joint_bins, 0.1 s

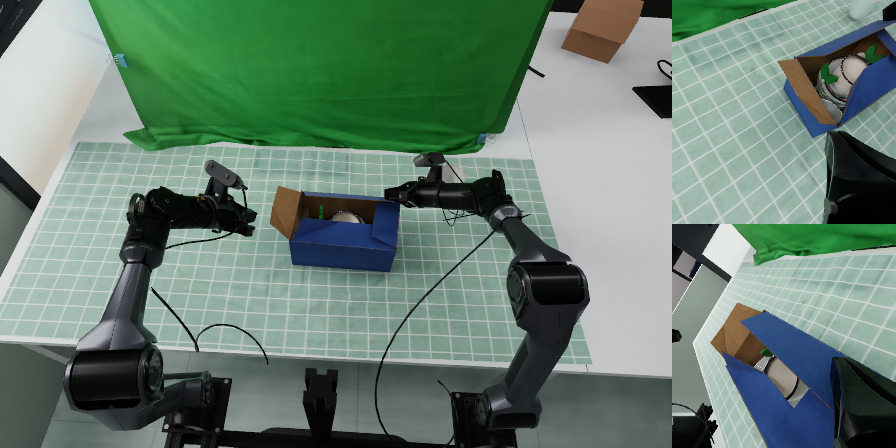R joints 5 112 -78 71 54 -62, 444 -87 161, 32 80 -51, 54 -59 -60, 0. L joints 7 76 -62 -41 58 54, 326 213 218, 46 -49 -74, -58 -80 16, 0. Camera -121 29 938, 52 1 -85, 6 -100 3

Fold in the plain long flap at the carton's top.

129 129 135 134 125 119 0 125 129 128 129 126 126 0
